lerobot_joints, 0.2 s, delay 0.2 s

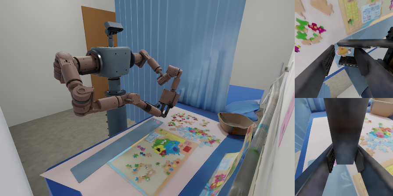R joints -32 72 8 -92 48 35 14, 446 30 77, 35 74 -57, 90 -43 0, 31. L joints -141 -98 146 -70 -59 91 -36, 448 33 79, -18 -38 -91, -39 -82 42, 41. Camera 882 -820 557, -52 78 -34, 83 56 0
{"right_j1.pos": -31.9, "right_j2.pos": 72.4, "right_j3.pos": 8.4, "right_j4.pos": -92.2, "right_j5.pos": 48.1, "right_j6.pos": 34.8, "right_j7.pos": 13.9, "right_grip.pos": 37, "left_j1.pos": -141.3, "left_j2.pos": -98.2, "left_j3.pos": 145.9, "left_j4.pos": -69.5, "left_j5.pos": -58.9, "left_j6.pos": 91.0, "left_j7.pos": -35.6, "left_grip.pos": 50}

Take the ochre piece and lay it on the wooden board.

{"right_j1.pos": -31.9, "right_j2.pos": 72.4, "right_j3.pos": 8.4, "right_j4.pos": -92.2, "right_j5.pos": 48.1, "right_j6.pos": 34.8, "right_j7.pos": 13.9, "right_grip.pos": 33, "left_j1.pos": -143.0, "left_j2.pos": -97.6, "left_j3.pos": 144.8, "left_j4.pos": -70.3, "left_j5.pos": -60.3, "left_j6.pos": 92.8, "left_j7.pos": -35.9, "left_grip.pos": 49}
